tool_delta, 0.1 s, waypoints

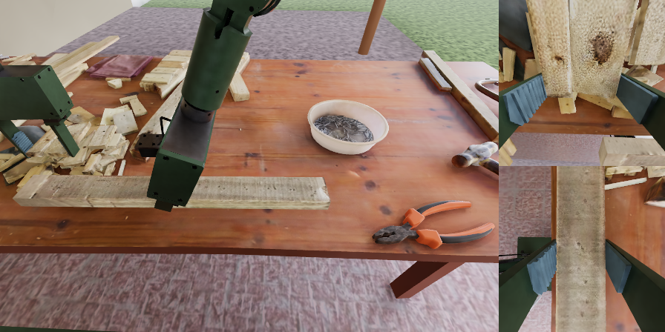R -122 283 229, -42 91 0, 2 0 100, 48. L -381 300 342, 0 100 0, 100 0 3, 76. Base. Head 2 45. Camera 351, 0 71 70, 100 0 0

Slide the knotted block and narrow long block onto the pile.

R567484532501501497455 L500501505500499500461 B500500500 E500499
